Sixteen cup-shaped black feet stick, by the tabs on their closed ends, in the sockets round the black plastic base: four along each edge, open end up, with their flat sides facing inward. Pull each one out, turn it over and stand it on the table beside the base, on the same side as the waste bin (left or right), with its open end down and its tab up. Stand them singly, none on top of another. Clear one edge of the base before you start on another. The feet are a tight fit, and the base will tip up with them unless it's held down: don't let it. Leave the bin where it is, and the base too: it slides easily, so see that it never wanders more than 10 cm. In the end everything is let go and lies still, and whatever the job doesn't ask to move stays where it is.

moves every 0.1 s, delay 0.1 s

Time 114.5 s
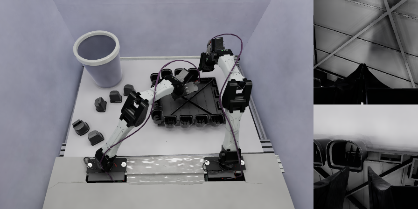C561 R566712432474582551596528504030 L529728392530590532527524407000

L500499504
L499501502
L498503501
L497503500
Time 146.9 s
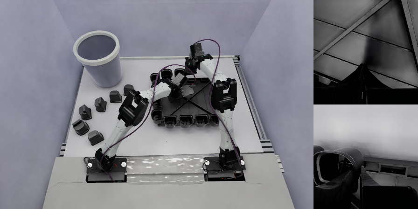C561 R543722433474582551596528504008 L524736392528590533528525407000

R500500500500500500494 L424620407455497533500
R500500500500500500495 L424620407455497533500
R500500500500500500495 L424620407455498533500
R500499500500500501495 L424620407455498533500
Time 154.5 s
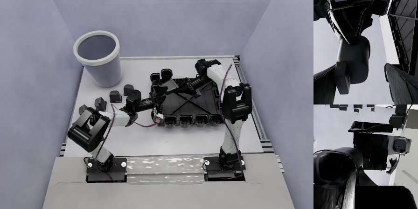C561 R520687372416548474531503405004 L513688372594508532493600494076

L505488512502497497500
L503488511502497498500
L502488510502497498500
L502488510502497498500
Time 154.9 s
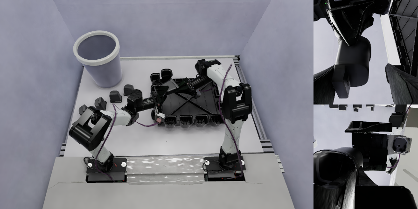C561 R520687372416547473531501405004 L514688373594508533493600495076

L502489510502497498500
L502491508501498498500
L501496505
hold
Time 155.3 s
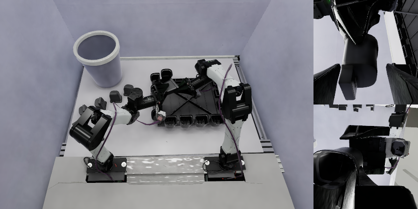C561 R520687372416547473531501405004 L514685375594506535495600497076

hold
hold
hold
hold
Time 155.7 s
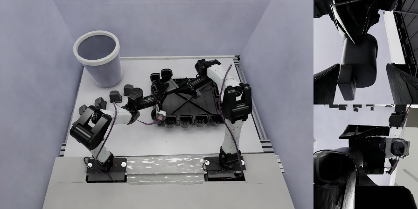C561 R520687372416547473531501405004 L514685376593506535495600496076

L502496499
L504494498
L504494498501500500460
L503497498500500500460
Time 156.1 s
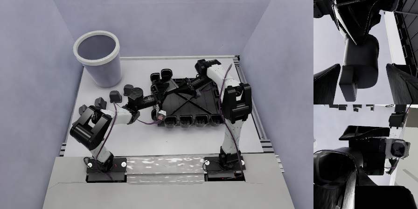C561 R520687372416547473531501405004 L515684376594505535495600496070

L500499499500500500460
R501502501 L499498499500500500460
L499498499500500500460
R501502501 L499498499500500500460
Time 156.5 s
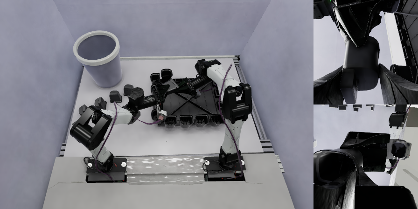C561 R520687372416547473531502405004 L515684375594506535495600496049

R501501501500500500526 L499498499
R502502501500500500526 L499498499
R501501501500500500523 L497499497
R501501500 L496498496
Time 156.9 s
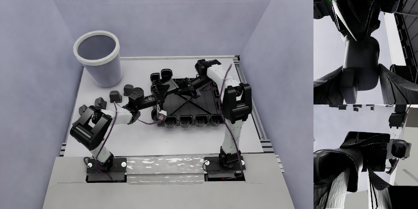C561 R520687372416547473531502405028 L515684375594506535495600496049

R505502500 L485504492496499502490
R508502500499499499500 L474511487491497504490
R517508507505496495500 L455519481482492508490
R523514514511494491500 L440528480473486511490
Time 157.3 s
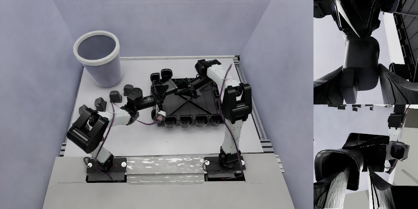C561 R520687371416548473533503406030 L512683373593508536494600493049

R525523526523491485500 L432531482466481513490
R523534532530488479500 L430536484462478514490
R517539537536485475500 L430547486457475515490
R513540543540483473500 L429553488454474516490
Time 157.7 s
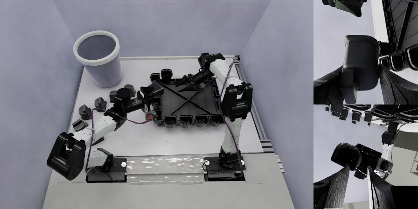C561 R526688378425563480542522412030 L494682369584522549492595470049

R510541551543482472500 L429549490453471515490
R505541556545481472500 L428543490454470514490
R502540563546481472500 L429542489455468513490
R502537569548482472500 L429544487454468513490
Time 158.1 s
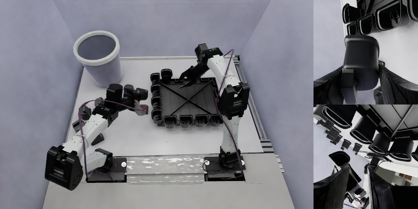C561 R528694388442581496560540431030 L476690369567549556495578438049

R500533577549483472500 L430550488453467513490
R499529583551483472500 L431552487452466513490
R495525587550484472500 L434553486453465513490
R493522589549485473500 L438552486454465512490
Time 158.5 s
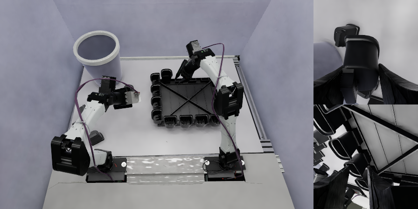C561 R527702405462588527583546469030 L453701370539579547517544412049

R492521580543487477500 L447553490458468511490
R492519571537490481500 L454554494462470510490
R494515554527494487500 L469550492472479507490
R497515540519497491500 L481544490480487505490
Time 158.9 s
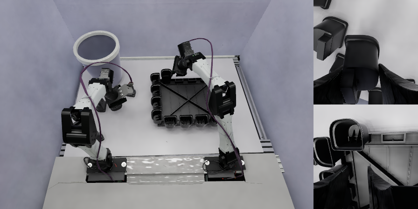C561 R524707420471581550593535496030 L438714371521595525540515410049

R498515527511499494500 L491530485488493502490
R499516520507500496500 L495521486492497501490
R499516516505501497500 L497516488494498500490
R498515514504501498500 L497515486493499500490
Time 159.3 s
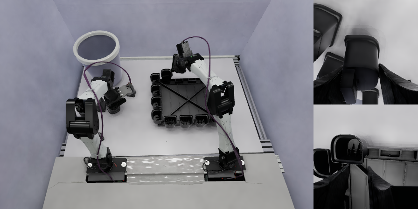C561 R524707427474576559595530504030 L434723371515598515550506413049

R497514514504501499500 L497515485493499500490
R497514513504501499500 L497515485493500500490
R497512512503501499500 L497514485493500500490
R498508508503501499500 L498514485493500499490
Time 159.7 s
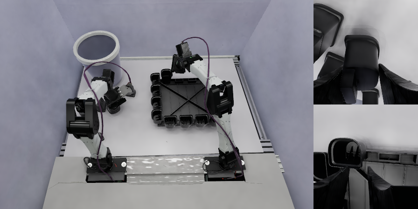C561 R524710429475576560596528504030 L434723371514598515550506414049

R498502505 L498513486493500499490
R499497503 L498508490495500499490
R500496501 L500503494
R501498499 L502500496
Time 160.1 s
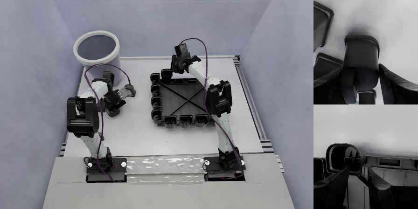C561 R523712430476574562596528504030 L433726369514598511551502414049

R501499498 L502499497
R501499498 L502499497
R501498498 L502499498
R501498498 L502499499
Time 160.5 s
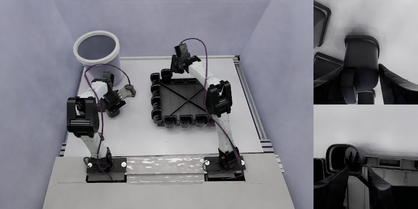C561 R523712431476574563596528504030 L433727368514599510551501414049

R501498499
R501497499
R500497499
R500497499
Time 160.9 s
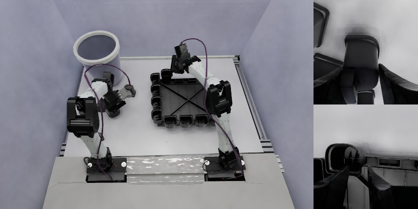C561 R523712430476574562596527504030 L434727367515598509551500414049

R500497499
R500497499
R500497499
R500497499
R500497499
R500497499
R500497499
R500497500
R500497500
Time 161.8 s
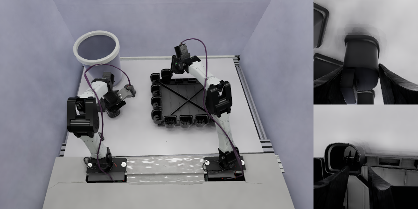C561 R523712430476575562596527504030 L434727367515598509551500414049

R500496500
R500496501 L500504501
R500496501 L500508501
R500496501 L500507502501500500519
R500496501 L500504504501500500519
R500496501 L500499503501500500518
R499496501 L500496500499500500500
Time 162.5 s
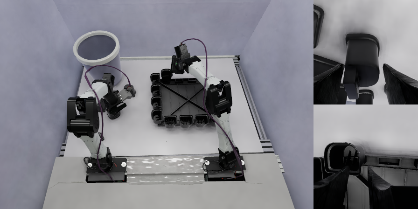C561 R523712430477575562596527504030 L434728366515599508551499414066

R499496501 L499483497498500501500
R500496501 L498470495497499501500
R500496501 L506452493499498501500
R499496501 L514438494503496501500
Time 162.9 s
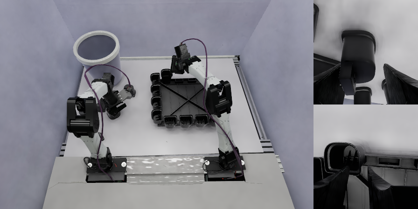C561 R523712430476575562596527504030 L434725364515599505551496414066

R499496501 L532436486506496501500
R499498501 L548440477507497502500
L559449473509499504460
L562453474511499505460
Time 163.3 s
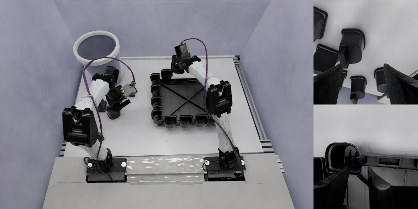C561 R523712430476575562596527504030 L445708361516598512548503413061

L564457484516500505460
L565458493520500505472
L570463504525501504477
L575466513529502503492
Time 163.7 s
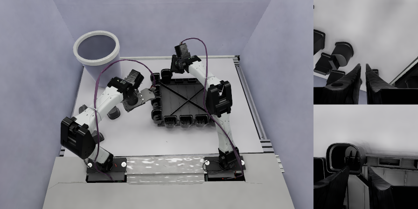C561 R523711430476574562596527504030 L468696352514597522537515408004

L581476528532504501500
L586485541534505500500
L583500556533505499500
L579508564533505498500
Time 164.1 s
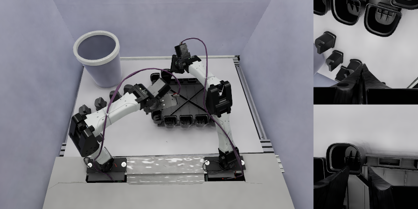C561 R523711430476574562596527504030 L492692353516590541522537410000

L568516572530505497500
L562520576528505496500
L552525579523504496500
L544530581519502495500
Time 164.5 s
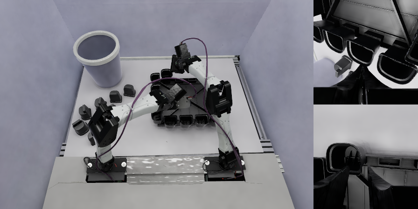C561 R523711430476574562596527504030 L510704368517582555512553416000

L533533583515499495500
L527534581513497494500
L522530564511497494500
L519526548509498495500
